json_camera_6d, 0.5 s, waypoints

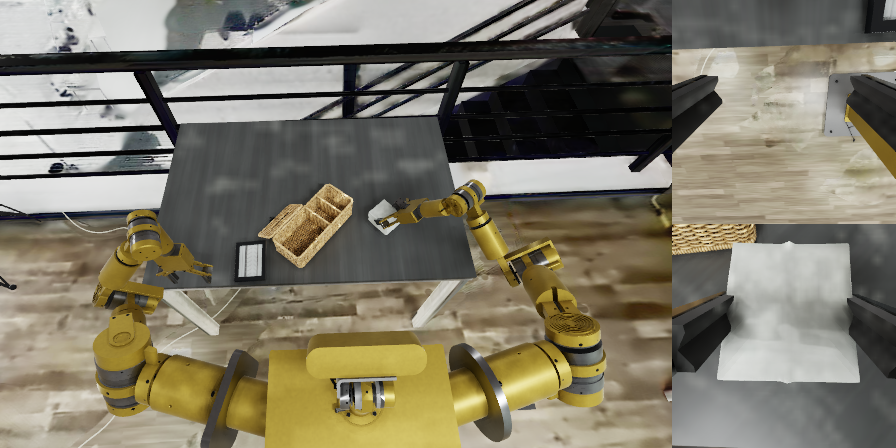R 181 -34 1334, -40 4 92, 73 -58 34, 75. L -460 186 1167, -1 52 86, 100 0 2, 91. Camera 1217, 0 -50 -87
{"right": {"position": [0.181, -0.034, 1.334], "rotation": [-0.551, -0.810, -0.200, 0.734, -0.585, 0.345], "gripper": 0.075}, "left": {"position": [-0.460, 0.186, 1.167], "rotation": [-0.009, -0.856, 0.518, 1.000, -0.002, 0.015], "gripper": 0.091}}

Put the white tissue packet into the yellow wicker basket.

{"right": {"position": [0.086, -0.058, 1.246], "rotation": [-0.585, -0.778, -0.229, 0.688, -0.625, 0.368], "gripper": 0.035}, "left": {"position": [-0.460, 0.185, 1.167], "rotation": [-0.011, -0.856, 0.518, 1.000, -0.003, 0.016], "gripper": 0.091}}
